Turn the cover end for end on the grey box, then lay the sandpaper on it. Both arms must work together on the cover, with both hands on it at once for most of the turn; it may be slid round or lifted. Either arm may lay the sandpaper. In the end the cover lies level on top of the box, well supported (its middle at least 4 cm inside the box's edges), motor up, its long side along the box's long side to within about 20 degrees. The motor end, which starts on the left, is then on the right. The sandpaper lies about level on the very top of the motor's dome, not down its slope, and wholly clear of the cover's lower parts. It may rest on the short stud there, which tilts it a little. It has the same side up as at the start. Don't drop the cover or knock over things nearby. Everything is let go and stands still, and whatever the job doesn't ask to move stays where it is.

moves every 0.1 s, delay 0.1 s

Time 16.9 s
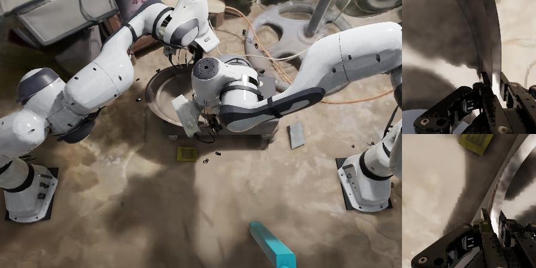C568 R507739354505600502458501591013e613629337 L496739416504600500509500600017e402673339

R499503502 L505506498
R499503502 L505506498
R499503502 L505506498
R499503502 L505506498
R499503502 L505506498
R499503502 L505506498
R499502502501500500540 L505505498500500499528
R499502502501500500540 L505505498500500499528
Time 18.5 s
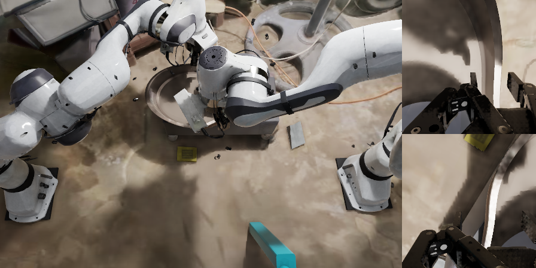C568 R511727353503600502449500586080e621624333 L493732414504600500507500600045e401667334

R532490490498488502500 L471481485
R532498490498487502500 L470487486500497501500
R533504490498488502500 L470489485500497501500
R534504491498488502500 L469488484500497501500
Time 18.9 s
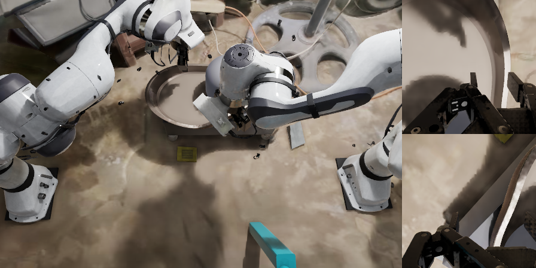C568 R524723350500600501434500575083e634619326 L482724408503600500503500600045e396654322

R534504492498487501500 L468489484500497501500
R534507493498488501500 L468490485500496501500
R534508495498488501500 L468491484501496501500
R536507496497487502500 L468491483501497501500
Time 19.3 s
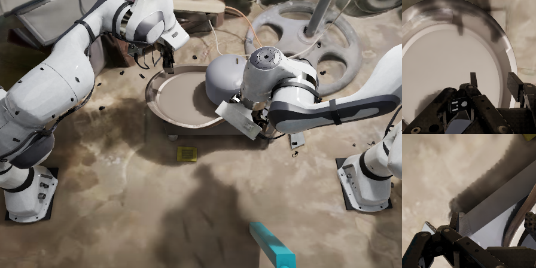C568 R537725348499600499421500562083e645617318 L469718402502600500499500600045e389644312

R537507498497488502500 L467492483500497501500
R536508500497488501500 L467492484500496501500
R536508501498488501500 L467492485500496501500
R535508502497488501500 L468493483501497501500
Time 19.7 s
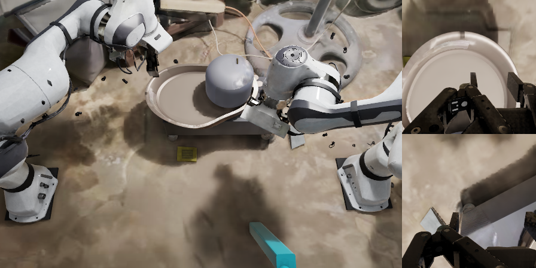C568 R551727349497600495411500546083e657617312 L456714395501600500494500600045e380637304

R536508503497489501500 L481496489
R536509504497489501500 L494500495
R536509506497489501500 L501502500
R535509507497490500500 L500502501
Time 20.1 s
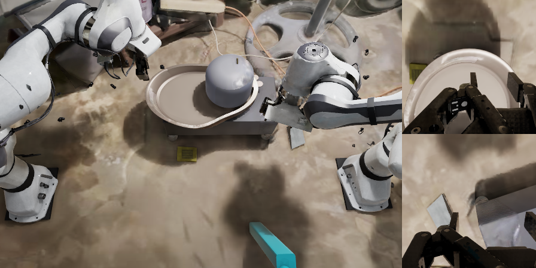C568 R565730351497600492405500530083e666618309 L450712392500600501492500600045e374633299

R535510508497490500500
R534510510498490500500
R535513511498491500500
R533515510498491500500
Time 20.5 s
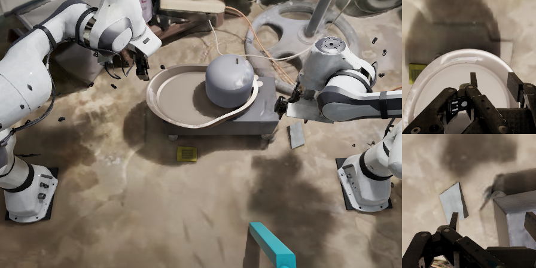C568 R579734356497599488401499516083e673620306 L450713392500600501492500600045e374633299

R531517511498491500500
R528521512498491500500
R526525511498492499500
R523527511498493499500
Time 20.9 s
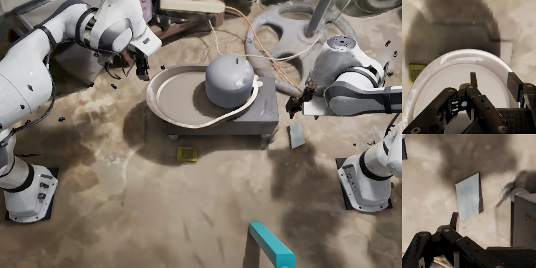C568 R591741361499599485400499503083e675620307 L450713392500600501492499600045e374633299

R517530511499494500500
R513533510499495500500
R510533508499496499500
R507521506
